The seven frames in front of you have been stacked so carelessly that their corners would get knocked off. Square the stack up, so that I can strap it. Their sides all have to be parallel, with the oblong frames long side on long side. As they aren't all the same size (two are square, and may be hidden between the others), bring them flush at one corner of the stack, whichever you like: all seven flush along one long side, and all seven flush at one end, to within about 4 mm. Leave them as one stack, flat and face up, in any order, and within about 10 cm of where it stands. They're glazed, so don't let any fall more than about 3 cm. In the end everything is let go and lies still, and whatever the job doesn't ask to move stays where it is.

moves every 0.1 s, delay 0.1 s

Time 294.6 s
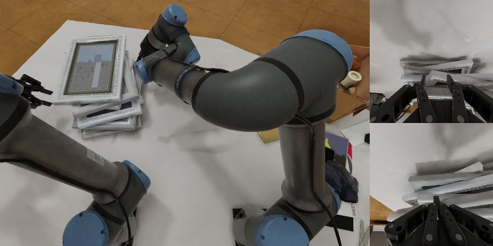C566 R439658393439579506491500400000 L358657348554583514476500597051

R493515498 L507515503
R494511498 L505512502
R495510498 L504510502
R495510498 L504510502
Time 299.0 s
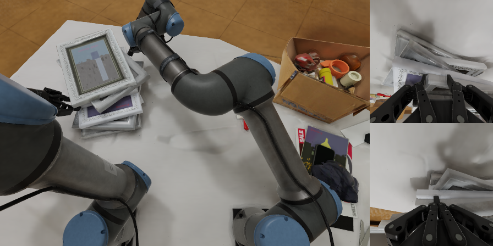C566 R427663415443579478536500407000 L381663345542583537434500576051

R497501501 L504500500
R497501501500498500500 L504500500500498500500
R498501501 L505500500
R498501501 L504500500
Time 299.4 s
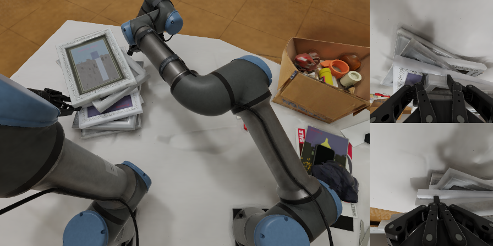C566 R426663416444579477538500407000 L382663345541583538433500574051

L503500500
L502500500
hold
hold
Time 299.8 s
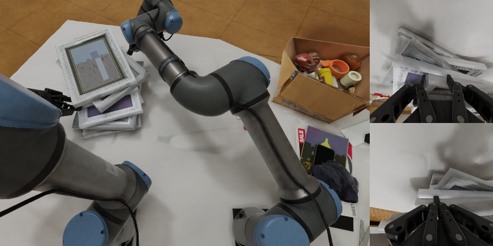C566 R426663416444579476539500408000 L382663345541583538432500574051

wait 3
R502500500 L501500498
R504500501 L500500495
R509497502 L497496492
R513493503501502499500 L493493490500502500500
R516490501501503499540 L490491494
R515488499501503499540 L489491498500503501500
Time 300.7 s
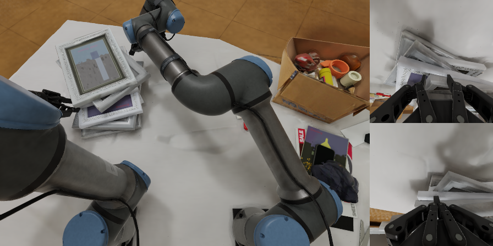C566 R429663416444579477538499407001 L381662343541583537433500574051

R514489499500502499540 L490492501
R512489497501502499535 L490494503499503501537
R512490495501502499522 L489495506499503500537
R512490493501502499509 L489494509499503500536
